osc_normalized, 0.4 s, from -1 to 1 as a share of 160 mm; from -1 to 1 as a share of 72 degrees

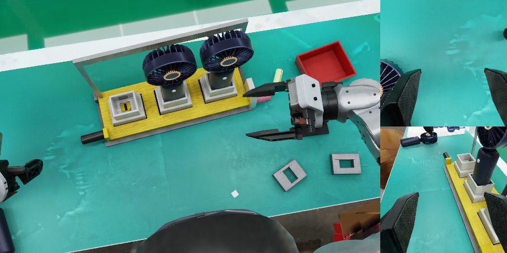R 244 -112 158, 13 95 -27, 99 -14 -2, 63. L 244 296 91, 43 -15 -89, -12 -99 10, 63. Camera 98 16 731, 24 -4 -97, -17 -99 0

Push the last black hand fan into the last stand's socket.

[0.000, 0.000, 0.000, 0.000, 0.000, 0.000, -0.57, -0.411, 0.407, -0.086, 0.029, 0.263, 0.153, -0.55]
